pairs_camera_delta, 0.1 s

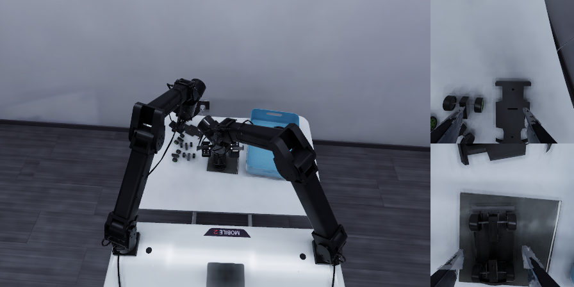R 18 42 1035, -1 30 95, 100 2 1, 65. L -134 -77 1099, -24 42 88, 50 -72 48, 61. Camera 938, 1 -54 -84

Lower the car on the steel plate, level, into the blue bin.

R: position x=+1 y=+13 z=+18 rotation rx=-0.6 ry=+0.1 rz=-0.1 grip=-3 | L: position x=+0 y=+0 z=+0 rotation rx=+0.1 ry=-0.1 rz=-0.1 grip=-1
